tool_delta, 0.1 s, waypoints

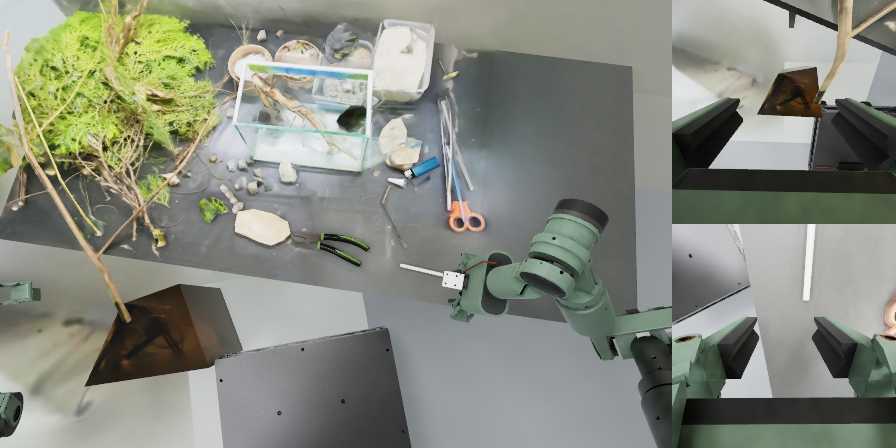R 240 773 25, 0 100 0, 23 0 97, 50. L -592 711 2, -2 100 0, 98 2 18, 75. Camera 825, 0 98 20, 100 0 0

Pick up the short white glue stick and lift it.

R513509499501500500499 L500500500
